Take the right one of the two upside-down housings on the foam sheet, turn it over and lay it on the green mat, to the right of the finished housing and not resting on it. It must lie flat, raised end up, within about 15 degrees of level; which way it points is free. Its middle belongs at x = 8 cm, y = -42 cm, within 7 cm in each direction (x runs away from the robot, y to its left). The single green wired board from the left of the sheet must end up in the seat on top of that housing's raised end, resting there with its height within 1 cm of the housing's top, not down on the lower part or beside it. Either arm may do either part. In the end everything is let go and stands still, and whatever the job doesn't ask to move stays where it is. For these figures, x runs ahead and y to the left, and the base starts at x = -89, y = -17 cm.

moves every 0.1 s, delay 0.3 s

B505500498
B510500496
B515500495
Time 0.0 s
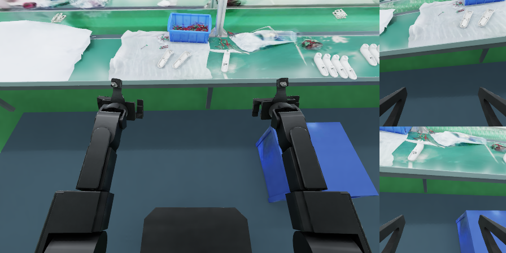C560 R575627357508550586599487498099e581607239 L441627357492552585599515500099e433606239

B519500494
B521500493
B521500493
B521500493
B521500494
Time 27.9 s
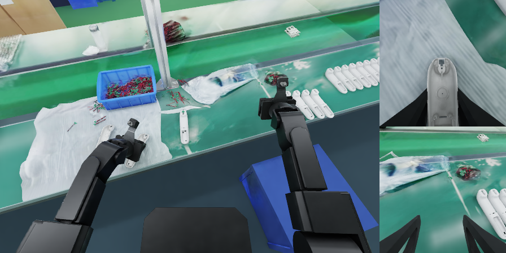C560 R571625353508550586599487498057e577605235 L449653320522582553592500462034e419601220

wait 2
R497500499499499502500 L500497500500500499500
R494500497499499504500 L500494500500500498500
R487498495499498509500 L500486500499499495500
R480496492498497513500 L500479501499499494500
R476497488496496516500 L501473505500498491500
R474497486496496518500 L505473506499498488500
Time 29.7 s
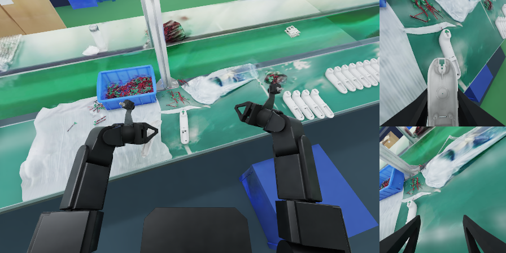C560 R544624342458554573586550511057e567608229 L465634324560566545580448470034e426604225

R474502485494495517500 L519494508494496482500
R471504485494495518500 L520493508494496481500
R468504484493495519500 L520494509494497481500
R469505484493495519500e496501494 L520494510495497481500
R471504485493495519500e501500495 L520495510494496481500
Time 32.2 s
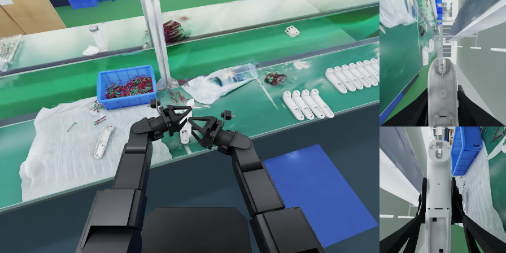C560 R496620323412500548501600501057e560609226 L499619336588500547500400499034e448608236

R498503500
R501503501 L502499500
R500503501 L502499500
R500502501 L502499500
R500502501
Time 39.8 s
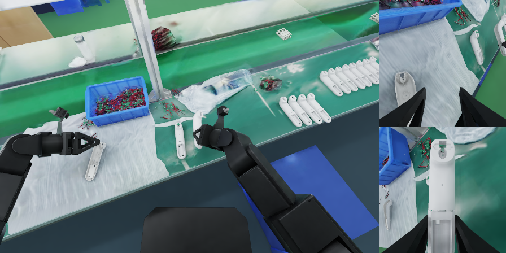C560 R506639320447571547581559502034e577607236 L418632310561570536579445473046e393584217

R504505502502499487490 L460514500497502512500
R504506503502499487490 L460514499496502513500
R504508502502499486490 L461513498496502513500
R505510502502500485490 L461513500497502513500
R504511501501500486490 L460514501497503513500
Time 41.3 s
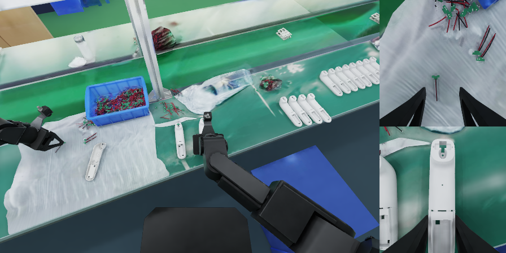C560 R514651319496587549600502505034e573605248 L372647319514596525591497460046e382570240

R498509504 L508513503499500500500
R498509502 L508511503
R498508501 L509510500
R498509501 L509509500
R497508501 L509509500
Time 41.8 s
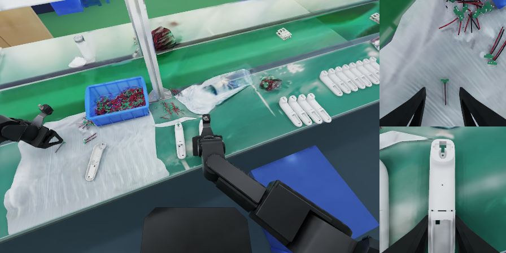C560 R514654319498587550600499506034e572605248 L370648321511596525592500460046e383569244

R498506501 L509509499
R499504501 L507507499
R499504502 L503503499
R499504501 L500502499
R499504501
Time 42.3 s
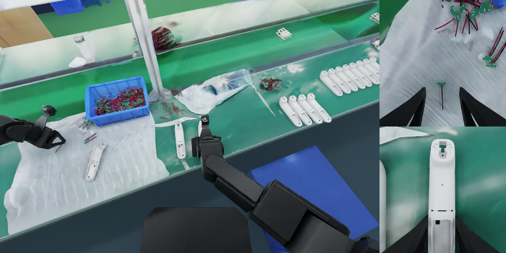C560 R513656319498587550600499506034e571606248 L372650321512596524591499459046e384570245

R500504501
R500504501
R500504500
R500504500
R500504500
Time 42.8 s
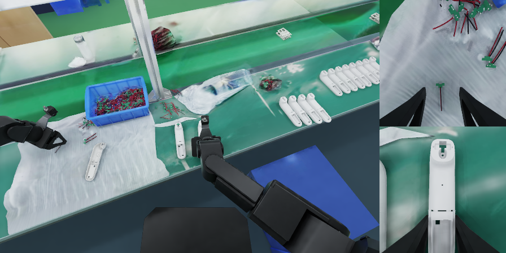C560 R513656320497586551600499506034e571606248 L372651321512596524591499459046e384570245

R500504500
R500504500500500499516 L499502500500500501483
R500504500500500499516 L498504501500499501483
R500503500500500499513 L498506502500497500491
R499502500 L498506502500497500500
R499496500 L498505501
R499491500 L499503501
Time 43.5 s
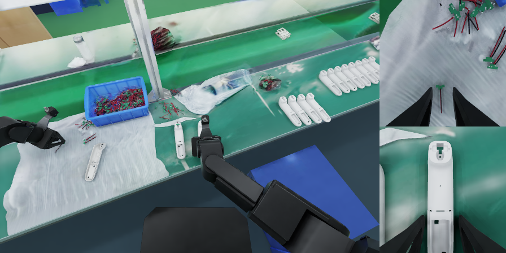C560 R513656320498586551600499506046e570606248 L372652321511597524592500460028e384570245

R503482501 L499502501
R508475504503500501500 L500502501
R520473504505500500500 L500502501
R532476504506501499500 L500502501
R524484504505500499500
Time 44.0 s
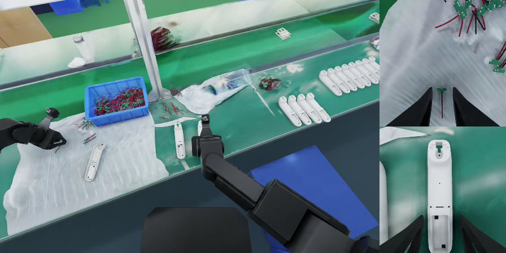C560 R513653319498588548600500505048e572605248 L372654321510597524592500462028e385571247

R524488501504500500500 L500501501
R530489500504501501500
R536488501505502500500 L500501501
R539489502505502499500
R534487501505501501500 L500501501
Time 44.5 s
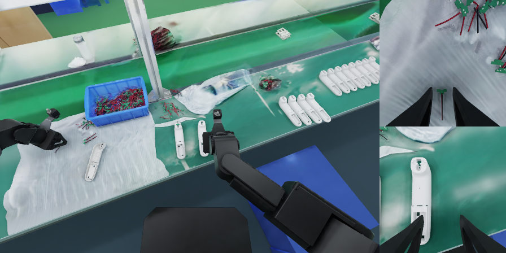C560 R523646319498585553600499505048e581603247 L372655321510597524593500462028e385571247

R533487501504501501500
R537487501504502499500
R536486502505502500500 L500500502
R533487501505501500500 L500500502
R536487500504501500500 L500501501
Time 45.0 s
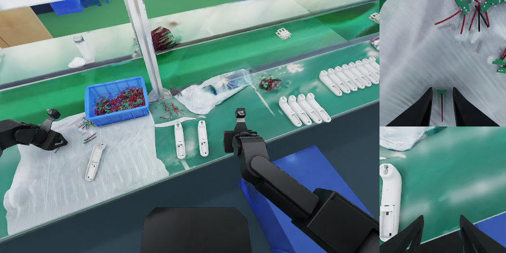C560 R539642319499582557600499503048e594600241 L372656321510597524593500462028e386571247

R534487501504501500500
R535486502505502499500e520490483 L500502499
R521491501503501500500e511494488
R515493499
R515492501503500500500
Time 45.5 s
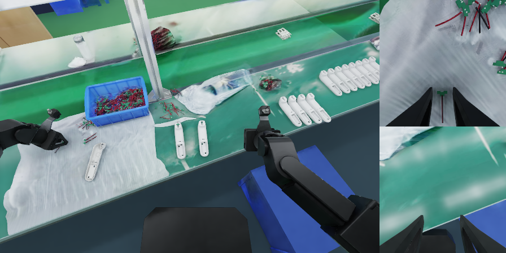C560 R557637320501578563600498501048e606595235 L372656322510597524593500462028e386571248

R520491502504501499500 L500501500
R516494500
R511494500
R509494501 L500501501
R510494501
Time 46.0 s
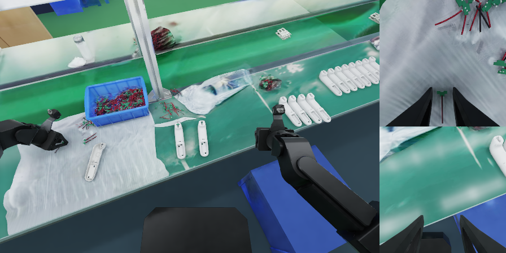C560 R565635320501576565600499500048e611592231 L372656321510597524593500462028e386571248

R509494500502500500500
R510494500
R509495500
R506496501
R503496501
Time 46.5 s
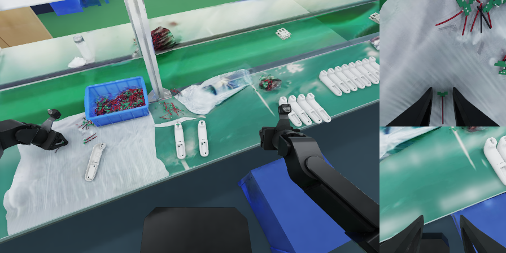C560 R568634320501576565600499499048e613590229 L371657322510597524593500462028e386571248

R501496500
R501496500
R501497500
R502498500
R502499500
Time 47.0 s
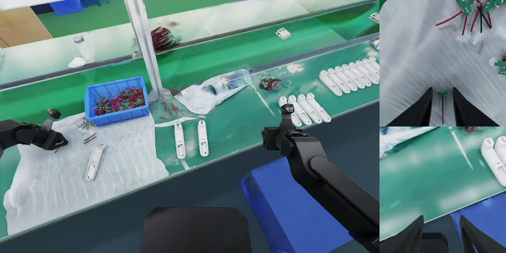C560 R570633320501576565600499499048e614590229 L371657322510597524593500462028e386571248

hold
hold
hold
hold
L500500499500499500482
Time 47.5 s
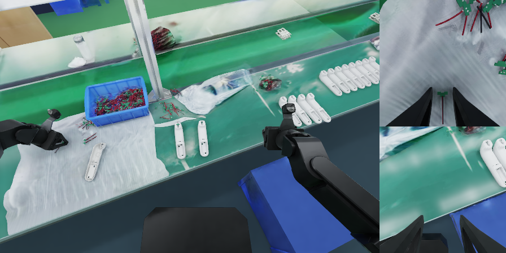C560 R570632320501575566600499500048e615589229 L371657322510597524593500462028e386571248

L500500500500499500482
L501500500501500500491
hold
hold
hold
L501497499500500500505
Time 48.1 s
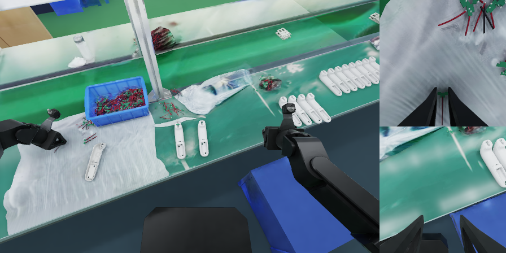C560 R570632320501575566600499500048e615589229 L371657322509597524593500463015e386571248

L501494498
L501489497
L501483496
L508479493502499501500
L514476492504499502500
L521479492504500502500
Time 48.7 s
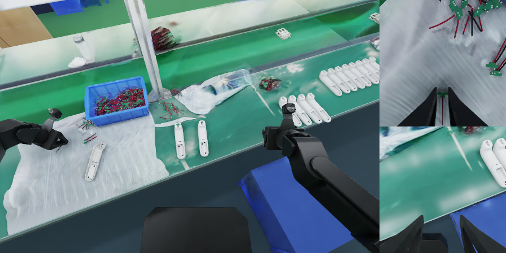C560 R570632320501575566600499500048e615589229 L374655321511597523593498463015e386572245

L527481495505499502500
L528483498505498501500
L537488496505499499500
L541491496504499499500
L541491495504499499500
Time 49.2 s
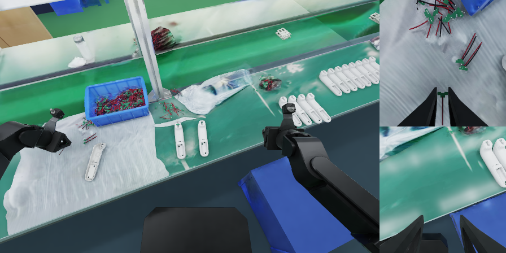C560 R570632320501575566600499500048e615589229 L384648317508596527595501468015e386576231

L525492499504500500500
L524492498503499500500
L526492495503497501500
L539492493504498500500
L529495495
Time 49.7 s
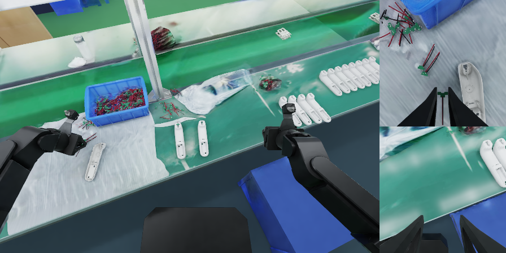C560 R570632320501575566600499500048e615589229 L400645314509594532596501472015e391583222

L526493499503500499500
L526492500502498501500
L539494497502498499500
L530497497e518514494
L526498500501500500500e518513499
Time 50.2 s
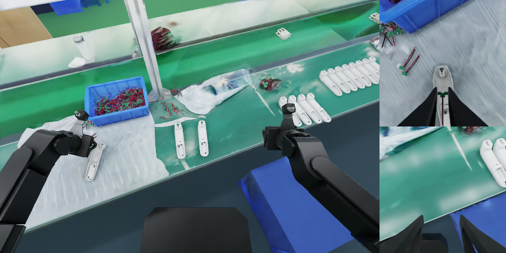C560 R570632320501575566600499500048e615589229 L411643312507593536597502477015e396587218

L526497505500497501500
L539495508501497499500
L530495508
L526493513502500499500
L525495515500498501500
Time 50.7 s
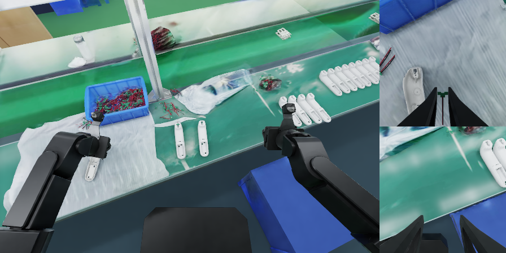C560 R570632320501575566600499500048e615589229 L427643311505593536598502483015e407595217

L538495520500498500500
L531496514
L526497513500499499500e511505518
L525499513499497501500e513505520
L536498518500498501500
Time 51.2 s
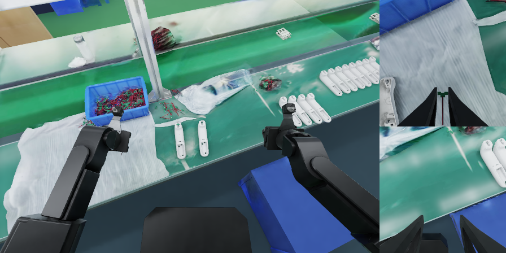C560 R570632320501575566600499500048e615589229 L443642315504593536599501486015e418602223

L529500513
L526503510498499499500
L523503512497497501500
L535501517498497500500
L528500513
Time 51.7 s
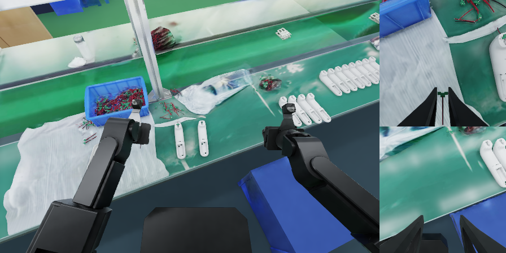C560 R570632320501575566600499500048e615589229 L456640320504593536599500489015e427605230

L525503511498499500500e515501519
L523504512497497502500e517500522
L535502516498498501500
L528500512
L525503510498499501500
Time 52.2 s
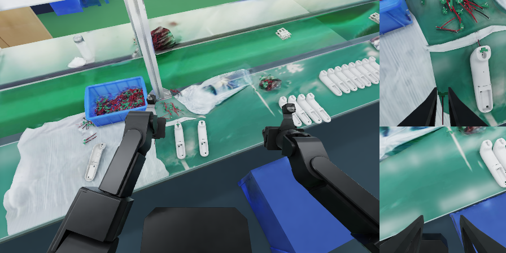C560 R570632320501575566600499500048e615589229 L469641325502595533600500495015e438607238

L523504512497497502500
L536502516497498500500
L527500512
L523503511498499501500e511494523
L523505512498497502500e512492526
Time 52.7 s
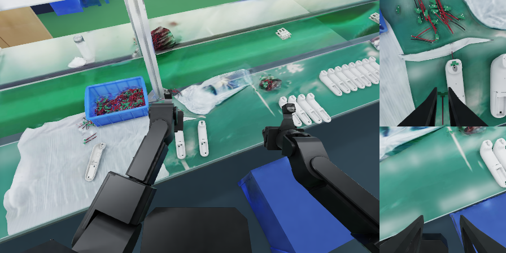C560 R570632320501575566600499500048e615589229 L484640331501595530600499500015e449607247

L532503515498499502500
L524501510
L518505508498499501500
L511509508498498502500e504491520
L515507510e504490523
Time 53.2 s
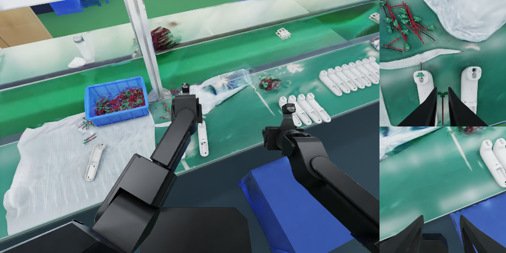C560 R570632320501575566600499500048e615589229 L499640336501596528600498503015e459604256

L513503510500501503500
L503504506
L504506503
L503505505e495493515
L504505506e495491518
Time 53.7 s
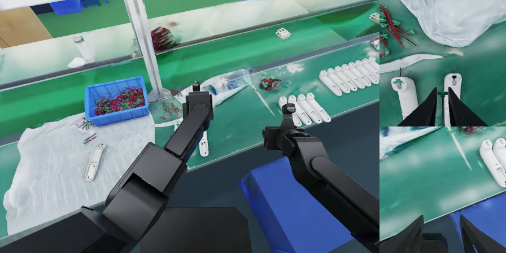C560 R570632320501575566600499500048e615589229 L506642339500596527600498505015e464601263

L498503509502502505500
L491507507500499504500
L494509504499499503500
L495507506e494493513
L497503506e494493513
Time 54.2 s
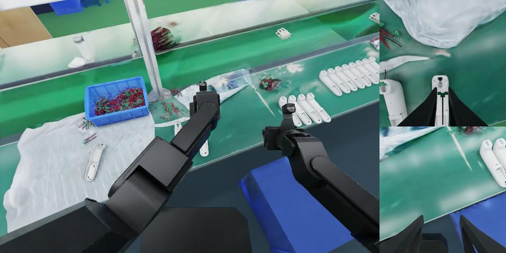C560 R570632320501575566600499500048e615589229 L513642340502596527600497504015e465599267

L492500507502501504500
L486503505501498503500
L486504504500499503500
L487504504500499503500
L486504504500499503500
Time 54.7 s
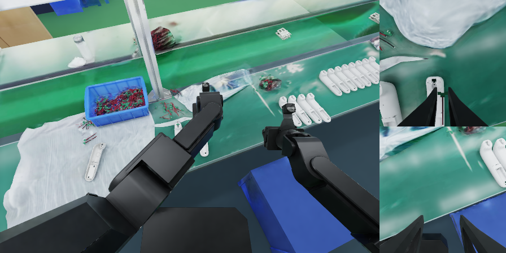C560 R570632320501575566600499500048e615589229 L515644340502596526600497504015e466597270

L488503504
L491502503
L497500502
hold
hold
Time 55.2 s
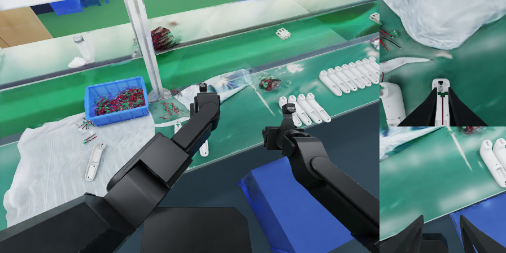C560 R570632320501575566600499500048e615589229 L512645340500597526600499505015e464597270

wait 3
L499502500
L500502501
L500505501
L501506501499499499500e497495508
L502505500e496495509
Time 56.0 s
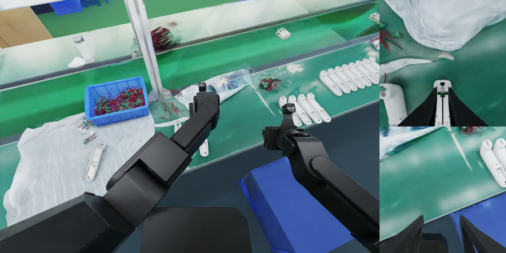C560 R570632320501575566600499500048e615589229 L512645341499596526600499505015e464597270

L499503503
L499504501
L501505498
L502504498
L503503498e496496506
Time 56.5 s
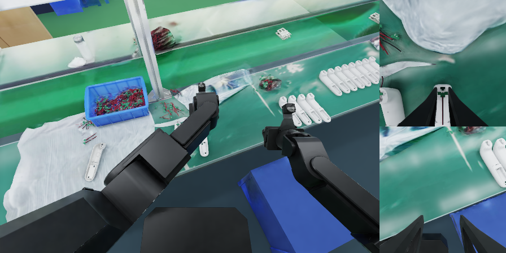C560 R570632320501575566600499500048e615589229 L511647342499596526600499506015e463595273

L503502497e496496506
L499499501
hold
hold
hold
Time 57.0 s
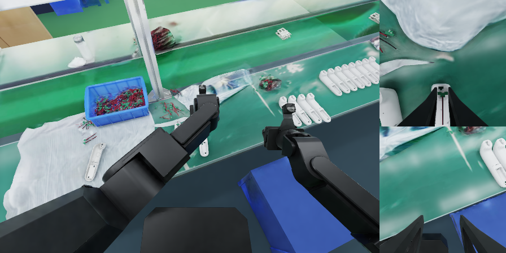C560 R570632320501575566600499500048e615589229 L512648341500597525600499505015e462595274

hold
L501500500500500500516
L501500500500500500516
L501500500500500500511
hold
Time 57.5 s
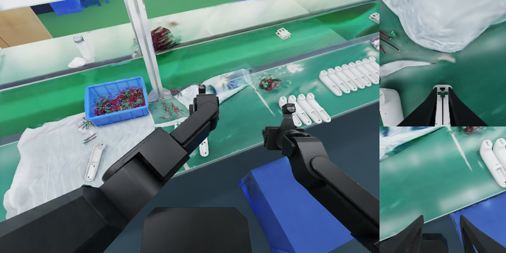C560 R570632320501575566600499500048e615589229 L512648342499597526600499505015e462595274

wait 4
L501498500
L501497500
L500492500
L500488499501501500500
L499482498505502500500
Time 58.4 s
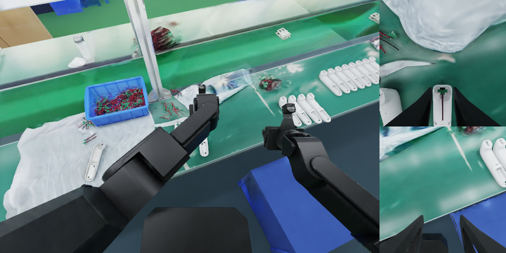C560 R570632320501575566600499500048e615589229 L512648342499597526600499506029e462595274

L497479495507503500500e481501500
L497479487509504499500e475504495
L496479482511506500500
L499481480511506499500
L502487476509506499500
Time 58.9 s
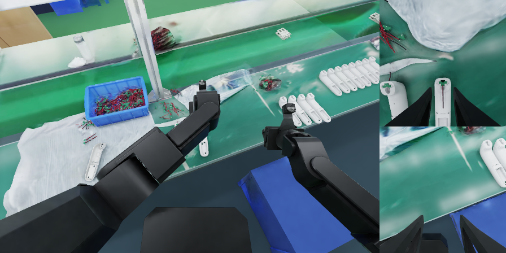C560 R570632320501575566600499500048e615589229 L511641340499595531600500504029e458595274

L500490483506504499500
L500492488504503499500
L499496493
L499501493e495500499
L499504494e496500500
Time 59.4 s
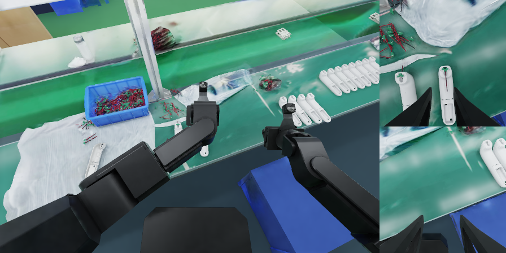C560 R570632320501575566600499500048e615589229 L510633334502589545600500497029e450597270

L498502497
L498500498
L499500498
hold
hold
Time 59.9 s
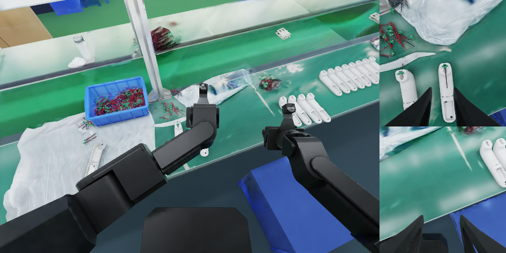C560 R570632320501575566600499500048e615589229 L510633332502589546600500496029e449597270

hold
hold
hold
hold
hold
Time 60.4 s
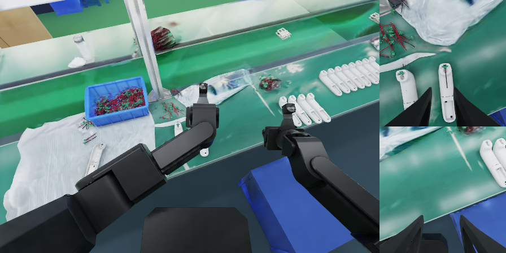C560 R570632320501575566600499500048e615589229 L510633332503589546600499496029e448597270

hold
hold
hold
hold
hold
